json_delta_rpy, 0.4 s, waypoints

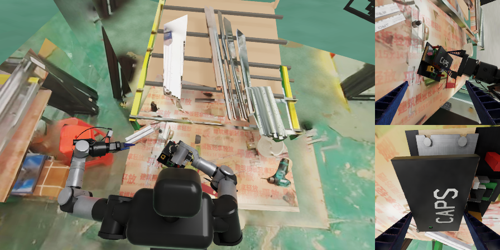R 406 42 85, 31 13 -94, -86 47 -22, 90. L 378 314 220, 35 -78 -51, -4 -56 83, 103. Camera 10 -49 1379, 42 1 -91, 5 -100 1

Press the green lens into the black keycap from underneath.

{"right": {"position": {"x": 0.0, "y": 0.6, "z": -5.3}, "rotation": {"roll": 0.3, "pitch": 0.1, "yaw": 0.1}, "grip": 0.74}, "left": {"position": {"x": -0.1, "y": 0.0, "z": -0.2}, "rotation": {"roll": 0.0, "pitch": 0.1, "yaw": 0.0}, "grip": 1.00}}
